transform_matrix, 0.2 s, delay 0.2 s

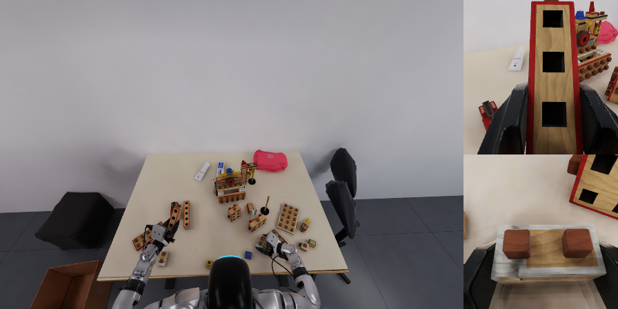R 274 -154 14, 40 78 -48, 89 -46 0, 63. L 288 251 211, 93 -35 -8, -35 -94 -2, 31. Camera -61 -8 1004, 70 1 -72, 2 -100 1
right matrix: 0.225 0.886 0.405 0.274 0.424 -0.463 0.778 -0.154 0.877 -0.004 -0.480 0.014; gripper: 0.063
left matrix: 0.069 -0.352 0.933 0.288 -0.051 -0.936 -0.349 0.251 0.996 -0.024 -0.083 0.211; gripper: 0.031

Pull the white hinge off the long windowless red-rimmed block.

right matrix: 0.226 0.886 0.405 0.274 0.423 -0.463 0.778 -0.154 0.877 -0.005 -0.480 0.014; gripper: 0.023
left matrix: 0.076 -0.377 0.923 0.287 -0.025 -0.926 -0.376 0.245 0.997 0.006 -0.080 0.209; gripper: 0.000
